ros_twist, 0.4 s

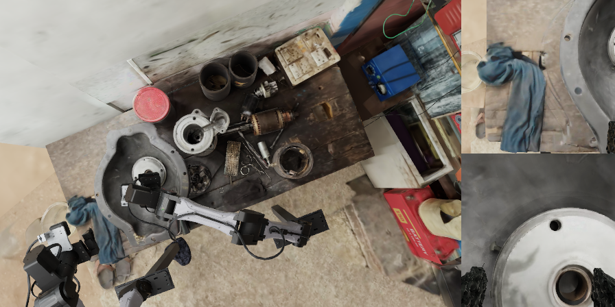R 356 155 119, 39 36 -85, 90 -35 26, 67. L 271 350 322, 48 0 -88, -1 -100 -1, 94. Camera 292 -147 1404, 5 -1 -100, -35 -94 0

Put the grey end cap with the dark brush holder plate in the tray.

right_twist: {linear: {x: -0.015, y: -0.069, z: 0.113}, angular: {x: 0.02, y: 0.04, z: -0.18}}
right_gripper: {position: 0.068}
left_twist: {linear: {x: 0.000, y: 0.000, z: 0.000}, angular: {x: 0.00, y: 0.00, z: 0.00}}
left_gripper: {position: 0.094}
